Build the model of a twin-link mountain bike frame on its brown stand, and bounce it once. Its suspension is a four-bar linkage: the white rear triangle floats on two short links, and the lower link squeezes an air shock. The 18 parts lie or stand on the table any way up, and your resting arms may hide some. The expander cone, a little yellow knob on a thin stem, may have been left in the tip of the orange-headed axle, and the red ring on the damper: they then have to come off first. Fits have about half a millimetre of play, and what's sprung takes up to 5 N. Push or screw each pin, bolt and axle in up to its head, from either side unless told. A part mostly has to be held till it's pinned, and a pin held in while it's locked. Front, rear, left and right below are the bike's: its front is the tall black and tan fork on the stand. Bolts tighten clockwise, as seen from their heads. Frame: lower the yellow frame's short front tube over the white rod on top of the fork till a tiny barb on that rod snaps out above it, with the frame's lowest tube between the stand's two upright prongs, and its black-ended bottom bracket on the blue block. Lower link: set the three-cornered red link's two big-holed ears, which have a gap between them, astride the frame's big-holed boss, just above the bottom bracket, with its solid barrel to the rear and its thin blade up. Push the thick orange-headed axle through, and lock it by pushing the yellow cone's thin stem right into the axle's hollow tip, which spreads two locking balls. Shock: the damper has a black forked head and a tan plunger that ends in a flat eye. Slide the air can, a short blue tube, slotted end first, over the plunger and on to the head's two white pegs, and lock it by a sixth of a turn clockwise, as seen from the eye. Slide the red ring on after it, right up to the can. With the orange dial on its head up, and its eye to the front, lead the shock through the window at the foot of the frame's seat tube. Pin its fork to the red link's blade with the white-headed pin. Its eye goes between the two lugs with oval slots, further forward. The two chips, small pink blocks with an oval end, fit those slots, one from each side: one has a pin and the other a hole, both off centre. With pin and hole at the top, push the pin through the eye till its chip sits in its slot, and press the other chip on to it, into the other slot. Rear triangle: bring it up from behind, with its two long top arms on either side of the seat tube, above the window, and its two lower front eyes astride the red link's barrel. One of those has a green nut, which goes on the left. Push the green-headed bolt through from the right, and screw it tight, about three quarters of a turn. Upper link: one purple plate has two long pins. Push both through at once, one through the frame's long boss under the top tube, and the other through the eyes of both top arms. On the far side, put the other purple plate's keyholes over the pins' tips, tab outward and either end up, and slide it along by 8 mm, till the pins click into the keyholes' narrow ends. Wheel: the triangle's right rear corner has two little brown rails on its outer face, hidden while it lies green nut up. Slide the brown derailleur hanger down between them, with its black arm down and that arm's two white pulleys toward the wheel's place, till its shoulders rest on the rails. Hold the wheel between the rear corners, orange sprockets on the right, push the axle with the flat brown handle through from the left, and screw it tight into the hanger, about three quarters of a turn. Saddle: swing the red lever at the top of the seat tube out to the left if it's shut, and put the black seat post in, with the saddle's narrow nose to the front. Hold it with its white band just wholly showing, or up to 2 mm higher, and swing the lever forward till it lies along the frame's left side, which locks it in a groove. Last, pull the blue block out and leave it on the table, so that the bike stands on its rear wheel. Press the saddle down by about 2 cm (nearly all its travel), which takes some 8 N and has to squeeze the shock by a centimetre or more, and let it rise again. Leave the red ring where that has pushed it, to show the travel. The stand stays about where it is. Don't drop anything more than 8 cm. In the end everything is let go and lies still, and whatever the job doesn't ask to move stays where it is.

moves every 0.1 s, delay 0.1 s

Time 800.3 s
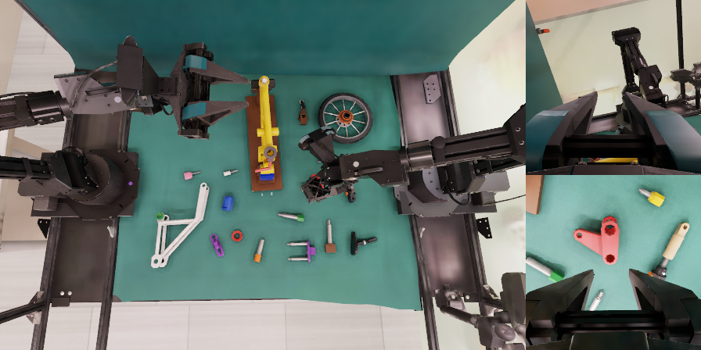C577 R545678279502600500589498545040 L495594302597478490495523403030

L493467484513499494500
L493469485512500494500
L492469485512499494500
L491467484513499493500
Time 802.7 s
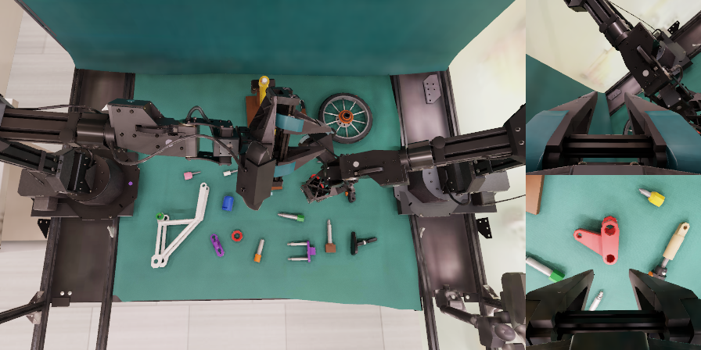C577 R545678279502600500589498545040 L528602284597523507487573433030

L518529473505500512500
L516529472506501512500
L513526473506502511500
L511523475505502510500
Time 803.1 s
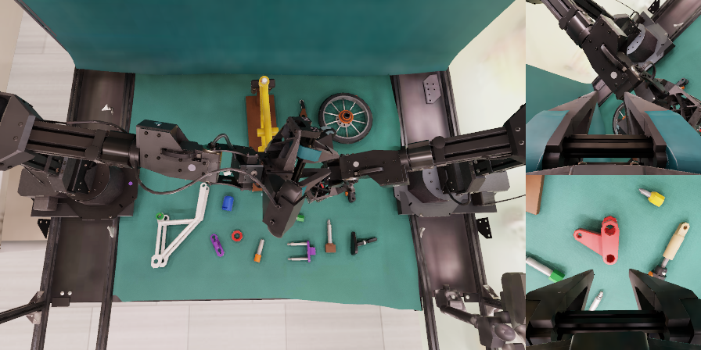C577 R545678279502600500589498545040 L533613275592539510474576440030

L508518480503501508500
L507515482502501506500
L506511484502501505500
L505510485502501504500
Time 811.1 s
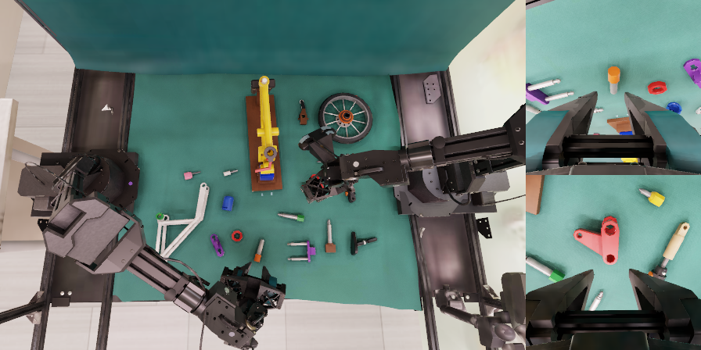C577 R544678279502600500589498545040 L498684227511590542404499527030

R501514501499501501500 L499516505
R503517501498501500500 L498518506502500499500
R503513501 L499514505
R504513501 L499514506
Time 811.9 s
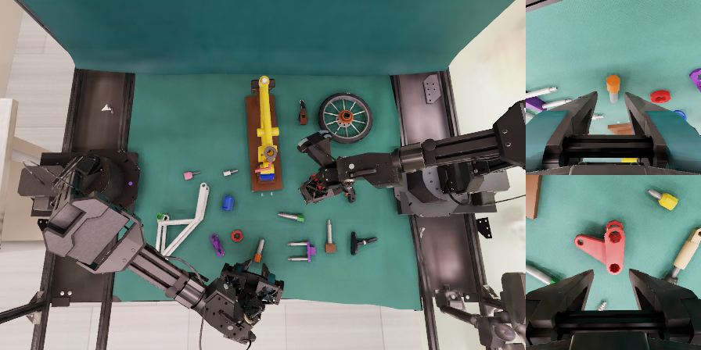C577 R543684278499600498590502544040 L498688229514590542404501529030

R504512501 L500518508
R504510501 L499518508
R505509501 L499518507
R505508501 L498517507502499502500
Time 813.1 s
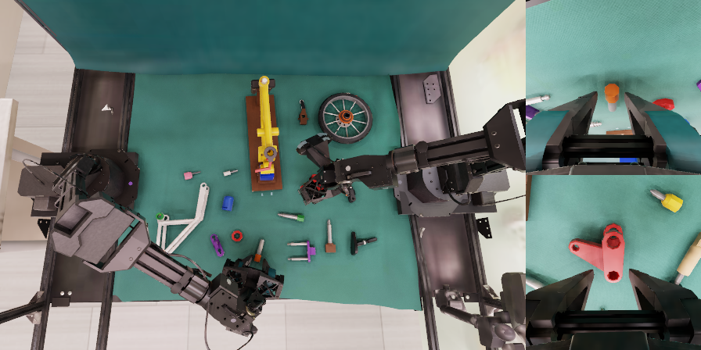C577 R544688278500600498590501544040 L499693231513589543404501528030

R501501501
hold
hold
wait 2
R500500500500500501461 L500500500500500500470
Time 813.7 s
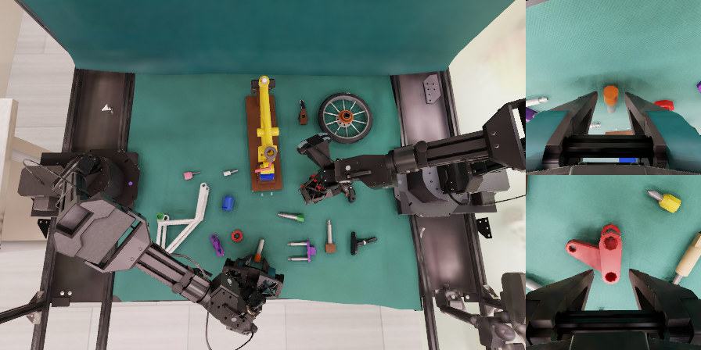C577 R544689279500600498590500544040 L498694231513589543404500528030

R500500500500500501461 L500500500500500500470
R500500500500500500476 L500500500500500500484
R500500500500500500482 L500500500500500500486
R500500500500500500482 L500500500500500500486
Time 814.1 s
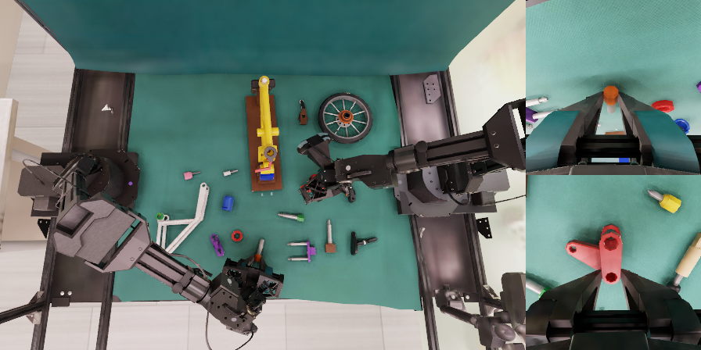C577 R544689279500600498590501544020 L498694231513589543404500528015

R500500500500500500482 L501500500500500500486
L500501500
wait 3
R500491500 L500491500
R500482500 L500481500
R490473497500500505490 L497471506503503502490
R480469494499500510490 L495461511505506504490
R470477489498499516490 L492462518507509506490
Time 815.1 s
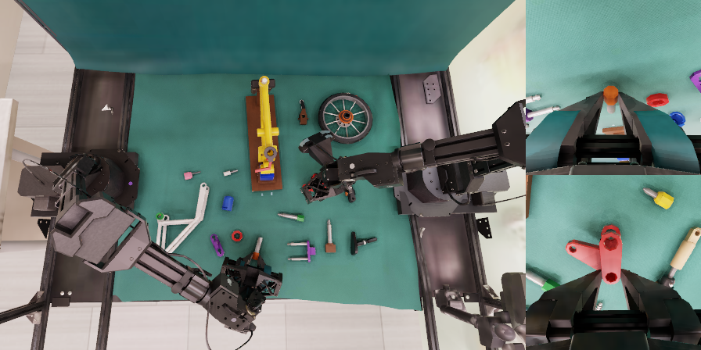C577 R544684278499600498590502544020 L497691233510588547404495529015

R465486486498499520490 L488470525509510508490
R461491483498498522490 L485479529510511510490
R462492481497498522490 L484481530511511511490
R465491481497499522490 L484481530511511511490
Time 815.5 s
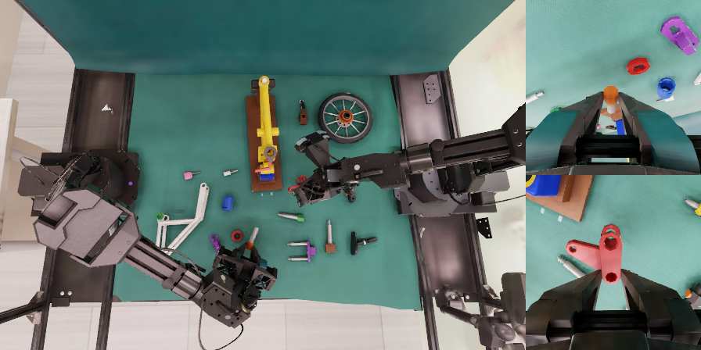C577 R531679274474596495586526545020 L491684243505582557412477541015

R466490482497499521490 L483481530511511511490
R467487481497498521490 L483480530511511512490
R468485481496498521490 L482480529511511513490
R471484481496499521490 L482480528511510513490
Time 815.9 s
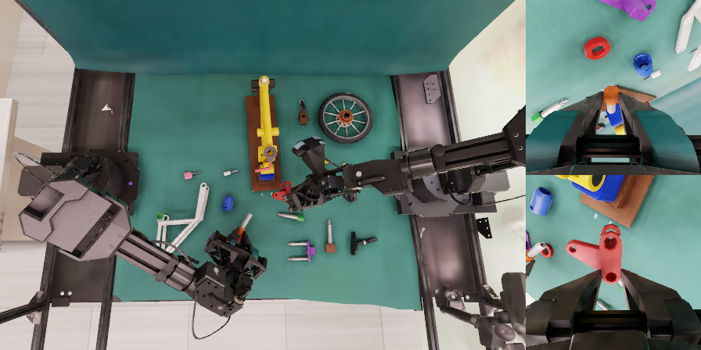C577 R520675269450586492576548543020 L485680253501574568423457548015

R472483481497499521490 L482481529511510513490
R473484483497499521490 L482480529510509513490
R475485484496499521490 L482481529510509514490
R478493491495502520490 L485482530511510513490
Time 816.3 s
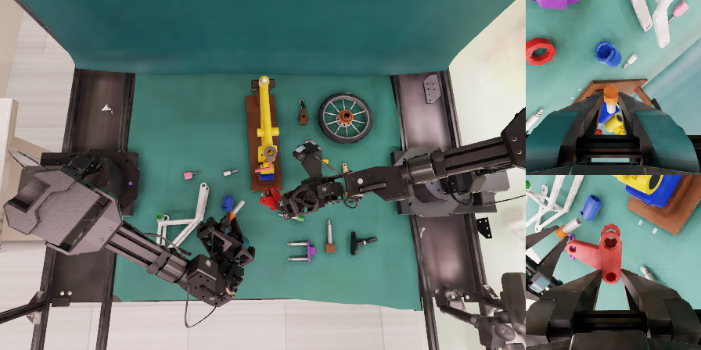C577 R510670265431571489562567541020 L479676262497564577438439549015

R481498495495503520490 L489482531512512511490
R484500499495504520490 L496485532513514508490
R488500500494504520490 L501486531513515506490
R492498501494504520490 L504488529512516505490
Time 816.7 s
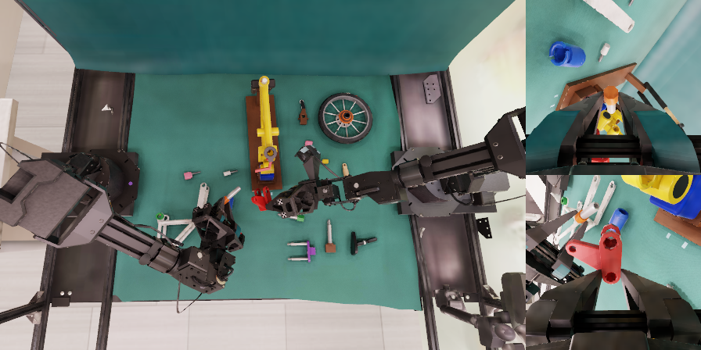C577 R505670265417555489549580534020 L477673271502554584452427548015

R495496502494504520490 L505488527512517505490
R498493503494504520490 L505489525512518506490
R501492503494503520490 L506489523512518506490
R505489503494503521490 L505490521512517507490
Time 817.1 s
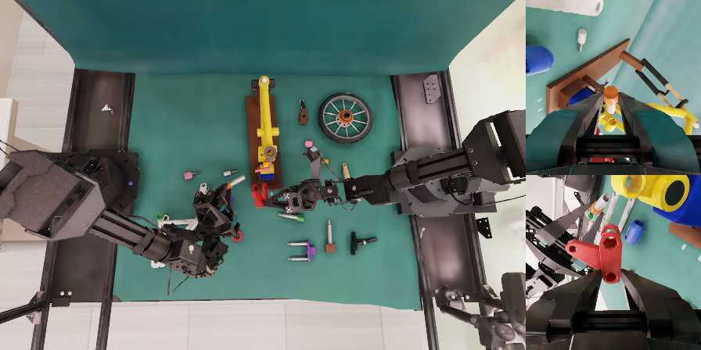C577 R503669268405531492528593524020 L479670281518541589468416545015

R508487503495502521490 L505490519511517507490
R511487504495502520490 L504491517511517508490
R514487505495501518490 L503492516511517508490
R511493510496500513490 L503494513511515508490
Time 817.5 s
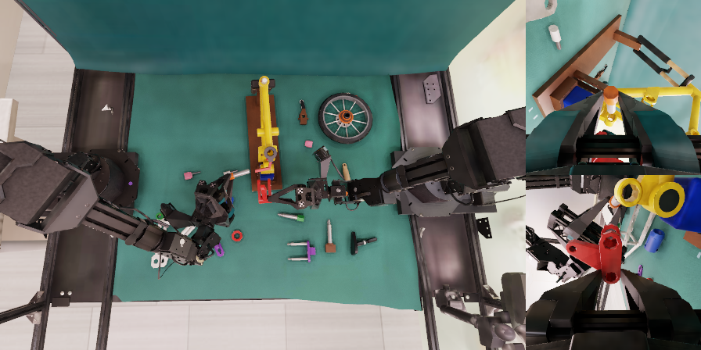C577 R506665269401510493509598518020 L480668286531533589482410540015

R507498512498500507490 L502495510509513507490
R503502516499500504490 L502496508508510506490
R502502510 L501496505505506504490
R502501504 L504496504503504503490
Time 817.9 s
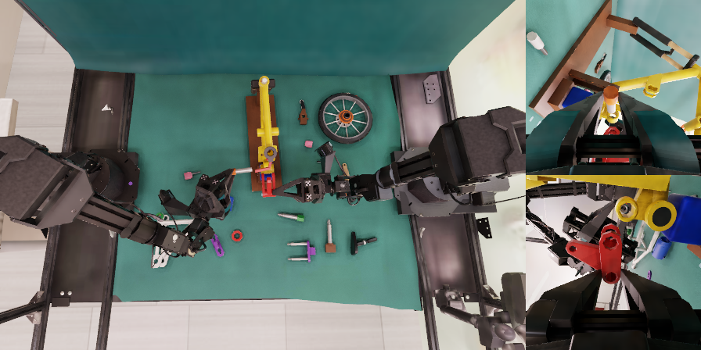C577 R508665274400501494500599515020 L482668288541528587493406534015

R502500500 L505496503502502502490
R502500498 L507496504502502502490
L508497503502502502490
L509497502502502501490
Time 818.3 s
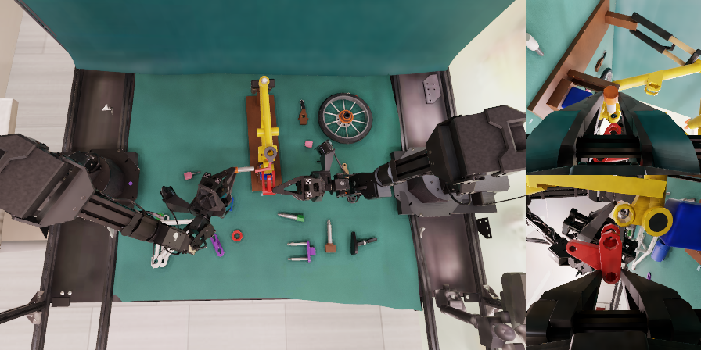C577 R508665274400500493499599515020 L484667289543528586496405532015

L509498502503502501490
L506499501502501502490
L503500501502501502490
hold
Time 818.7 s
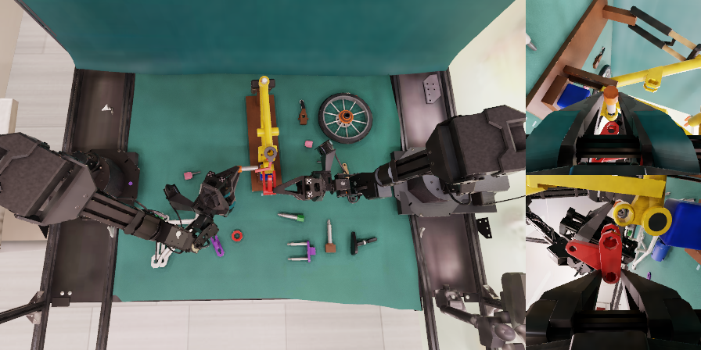C577 R508665274400500493499599515020 L486667290544527585496405532015

hold
hold
R499499500
R498499500
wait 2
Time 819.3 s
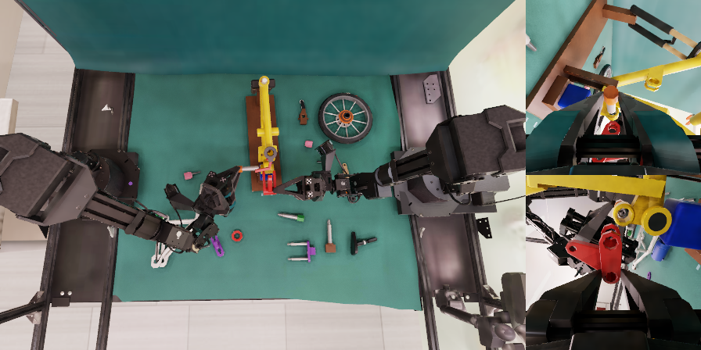C577 R508665274400500493499599515020 L486667290544527585498405531015

R499499502
R499500504
R499501505
R499501507
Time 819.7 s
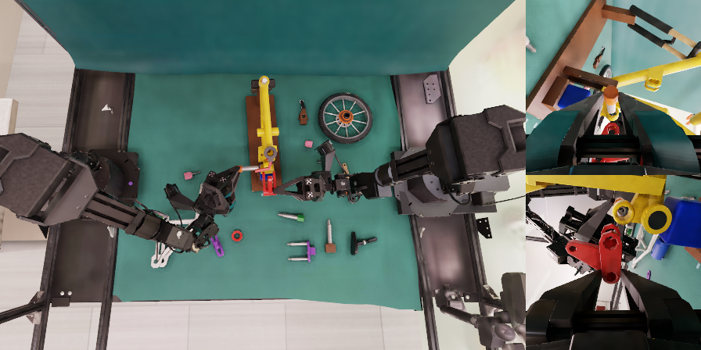C577 R508665274400500492499599515020 L486667290544527586498405531015

R499501508
R498500508
R498501508
R499501508
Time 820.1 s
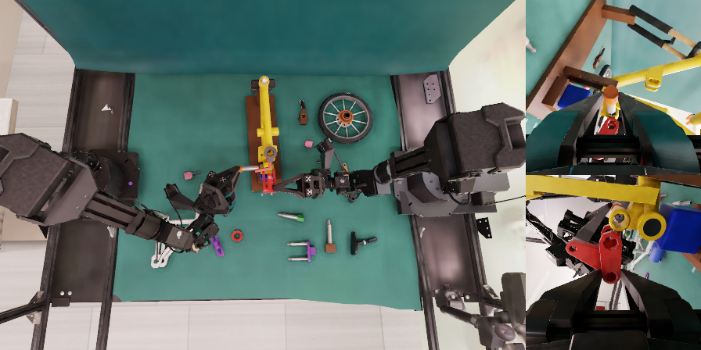C577 R508666276400500492499599515020 L486667290544526586498405531015

R499501508
R498501509
R498502510
R498502512
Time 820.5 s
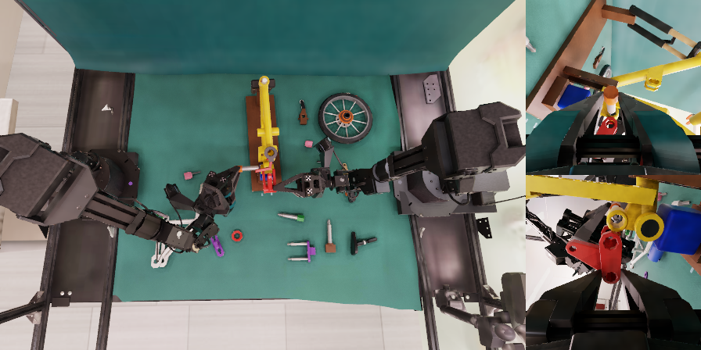C577 R508667276400500491499599516020 L486667290544526586498405531015

R498502514
R498501514
R498501514
R498500509
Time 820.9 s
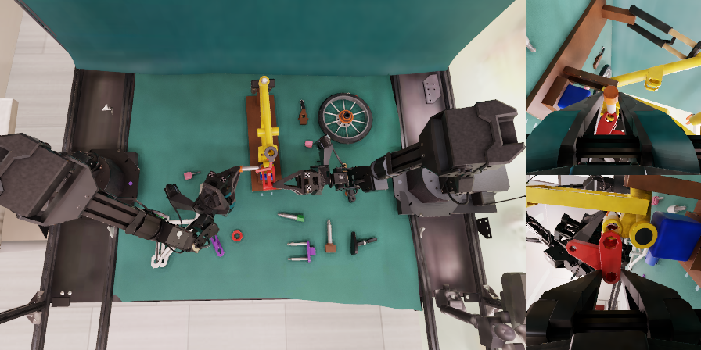C577 R508667279400501492499599515020 L486667290544526586498405531015

R499501507
R499500507
R498499507
R498499507
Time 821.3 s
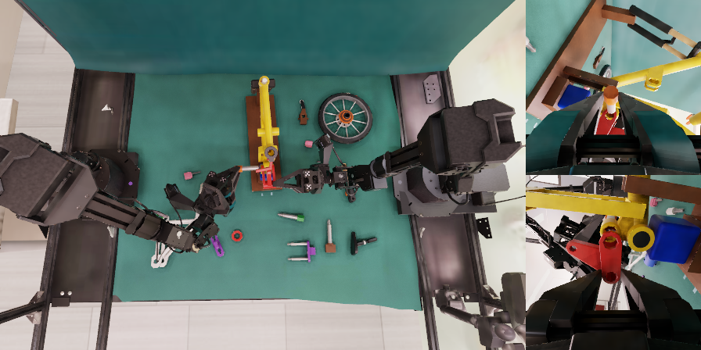C577 R508668279400500491499599515020 L486667290544526586498405531015

R498499506
R498499506
R498499506
R498499505
R499499504
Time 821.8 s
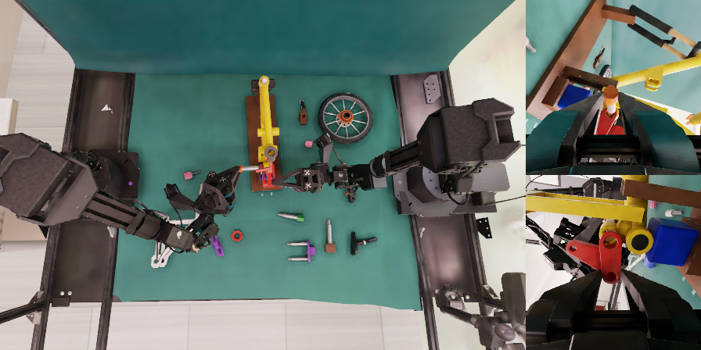C577 R508668280400500493499599515020 L486667290544526586498405531015

hold
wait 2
R499498500
R499497500500499500490
R499498500
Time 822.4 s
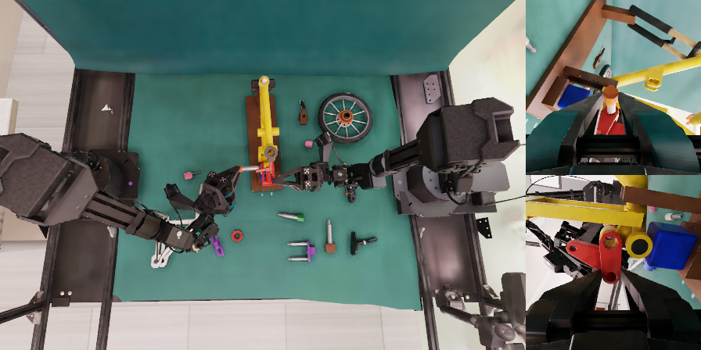C577 R508668281400500493499599515020 L486667290544526586498405531015

R500498500
R499497499
R499497498
R500497499
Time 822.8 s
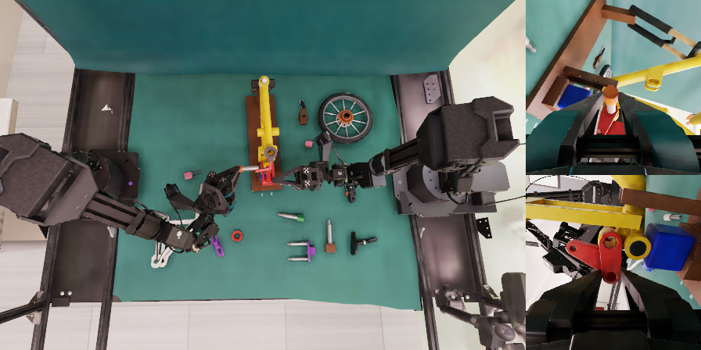C577 R507668281400501492499599515020 L486667290544526586498405531015

R500497498
R500497498
hold
hold
hold
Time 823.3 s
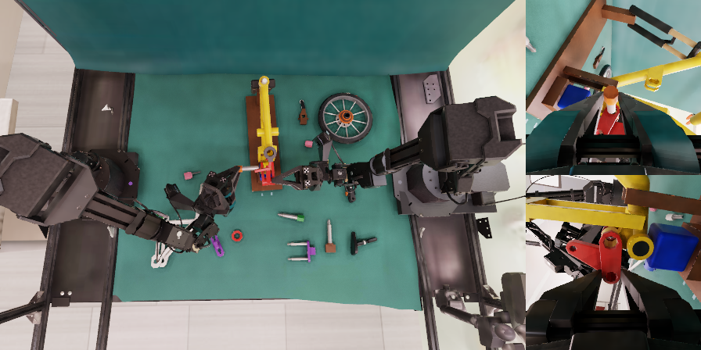C577 R507667281400500492499599515020 L486667290544526586498405531015

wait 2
R500501499500501501490
hold
R500502498
R501503498
R500504499
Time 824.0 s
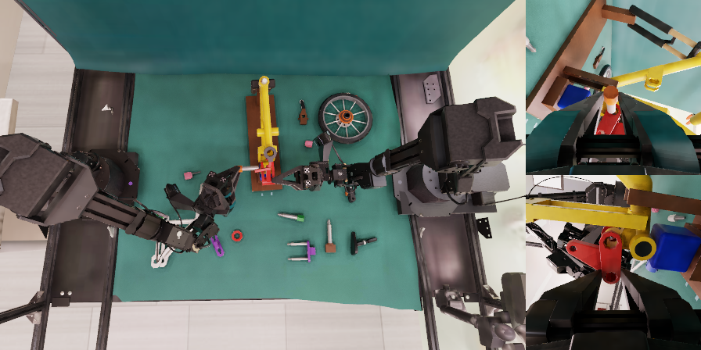C577 R507667281400499493498599515020 L486667290544526586498405531015

R500503499
hold
hold
hold
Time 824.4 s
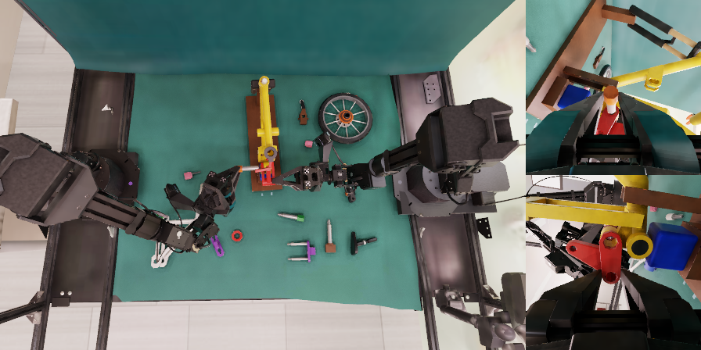C577 R507667281400499493498599515020 L486667290544526586498405531015

hold
L499499500500499501490
L498499501
L498499501
hold
L500499501
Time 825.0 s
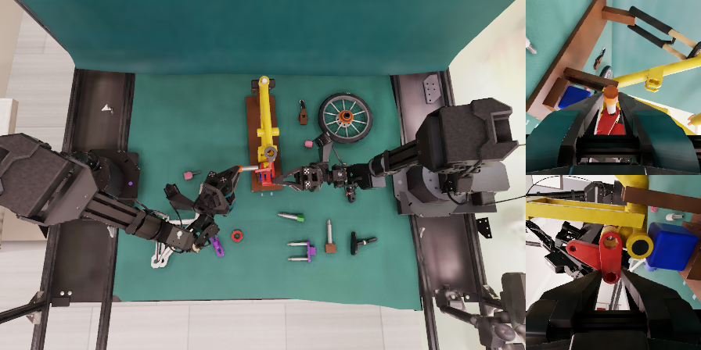C577 R507667281400499493498599515020 L485667290544527586499405530015

L502498501
L504498501
L505499502
L503500502
L501500502
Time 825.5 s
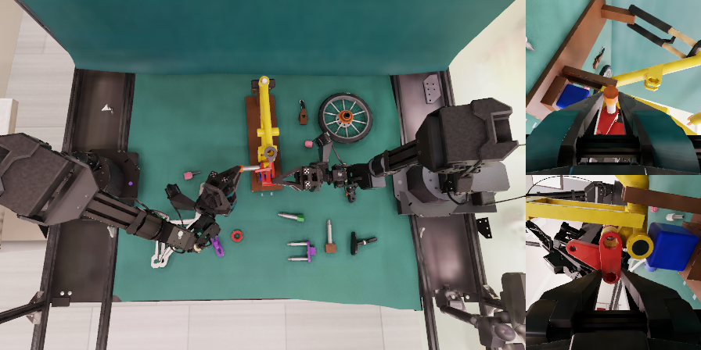C577 R507667281400499493498599515020 L486666290543527586498405531015

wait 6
L502500501
L504500500
L505500501
L506501500
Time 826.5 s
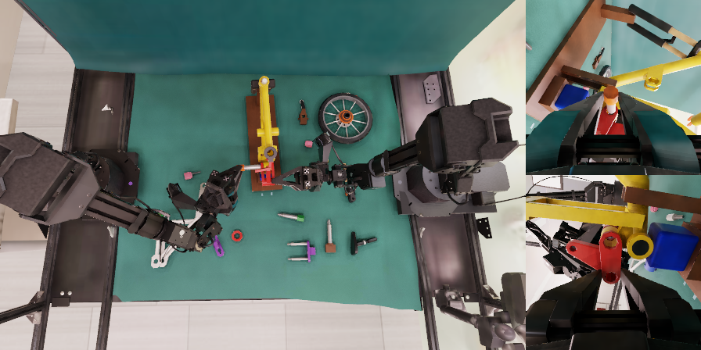C577 R507667281400499493498599515020 L487666291543527586498405531015

L506501500
L506500500
L506500500
L506500500
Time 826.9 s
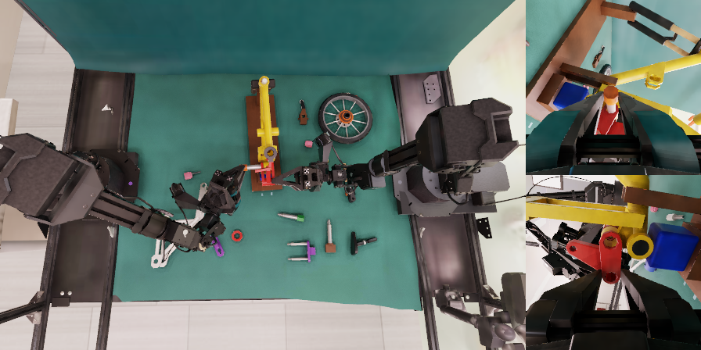C577 R507667281400499493498599515020 L489666291543527586499405531015

L506500500
L506500501
L506500500
L506500500
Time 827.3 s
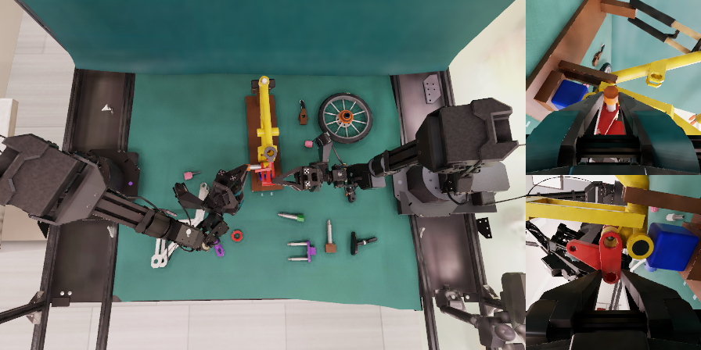C577 R507667281400499493498599515020 L491666291543527586499405531015

L507500500
L506500500
L506500501
L506501500
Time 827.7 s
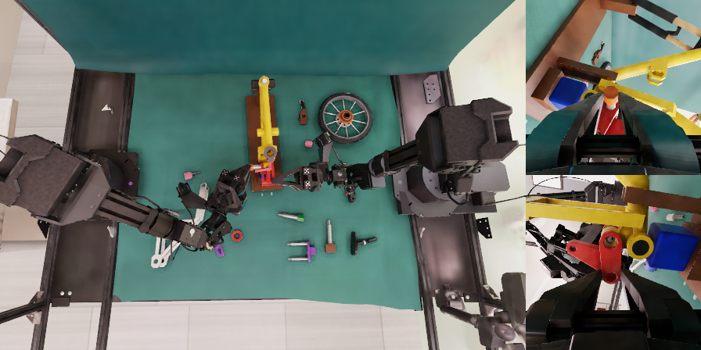C577 R507667281400499493498599515020 L493666291543527586499405531015

L507500500
L506500500
L506500500
L506501500
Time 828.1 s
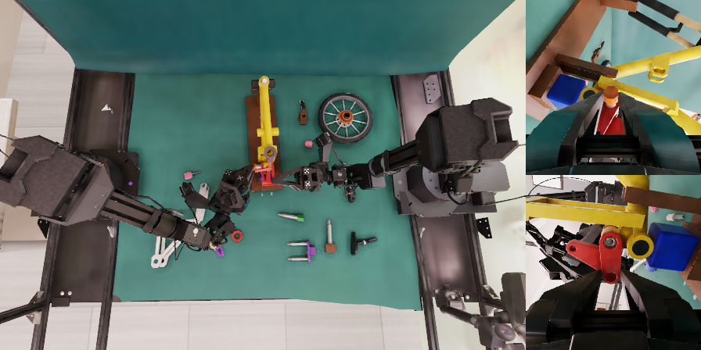C577 R507667281400499493498599515020 L495666291543527586499405531015

L506500500
L507500500
L505500500
L504500500
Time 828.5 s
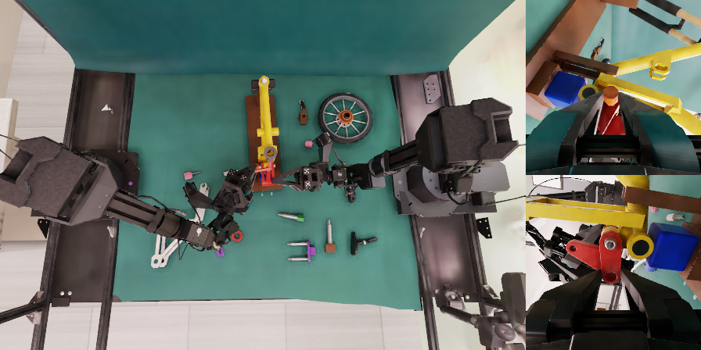C577 R507667281400499493498599515020 L497667291543527586499405531015

L503499500
L503500500
L503500500
L503500500
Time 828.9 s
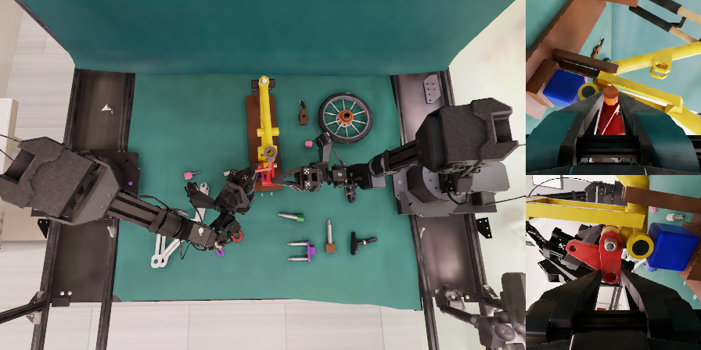C577 R507667281400499493498599515020 L498667291543527586499405531015

L503500500
L504500500
L505500500
L505500500
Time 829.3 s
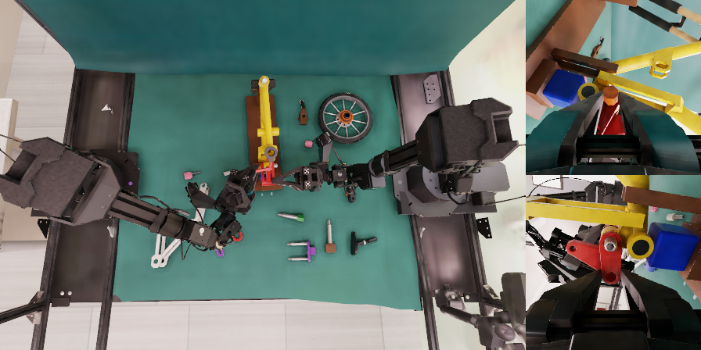C577 R507667281400499493498599515020 L498667291543527586499405530015

L500500500
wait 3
R500500500500500500514
R500499500500500500514
R500499500500500500512
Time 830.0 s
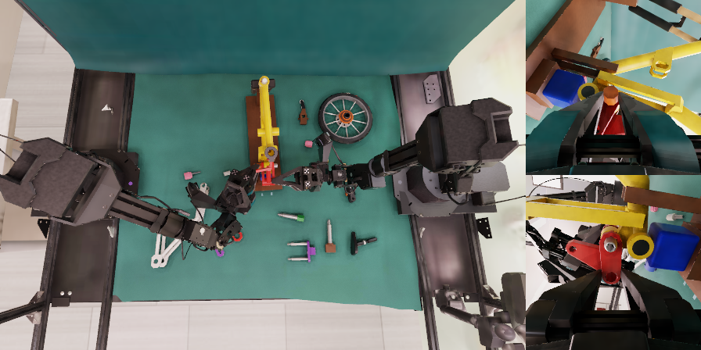C577 R507667281400499493498599515026 L498667291543527586499405530015

hold
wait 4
R505499500
R511500501
R519500501
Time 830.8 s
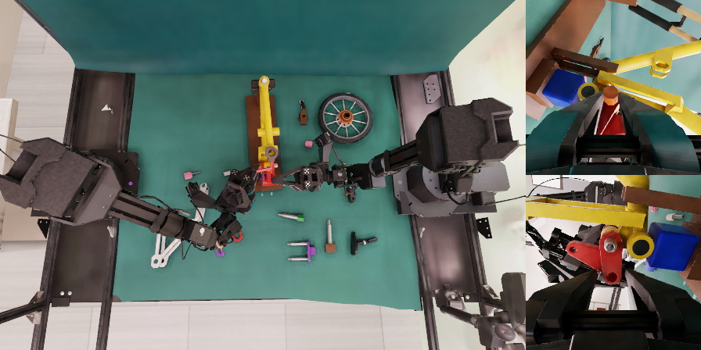C577 R508667281400499493498599515032 L498667291543527586498405530015

R525500502
R526500505505499498500
R526501509510498496500
R522503513514498494500
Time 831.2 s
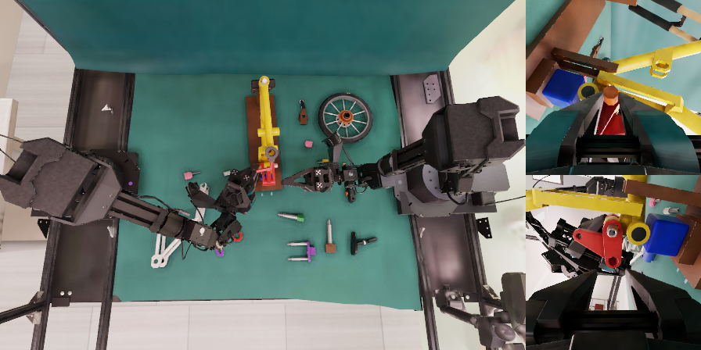C577 R515667280400500491498598519032 L498667291543527586498405530015

R518505513517497492500
R517507512518496491500
R518507511518496491500
R519508511517496492500
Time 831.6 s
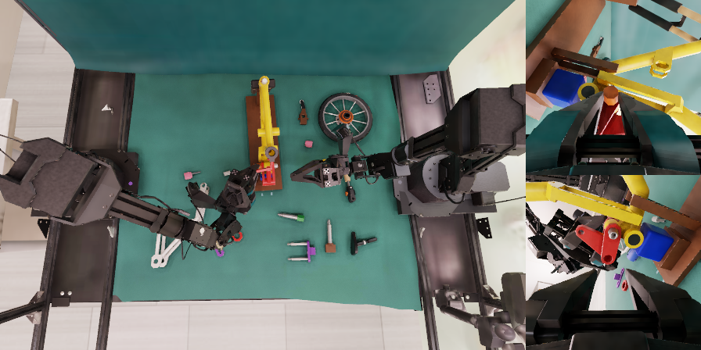C577 R521668284401510488504592539032 L498667291543527586498405530015

R520509510517496492500
R520510510518496491500
R521510510518495491500
R522511510518495491500
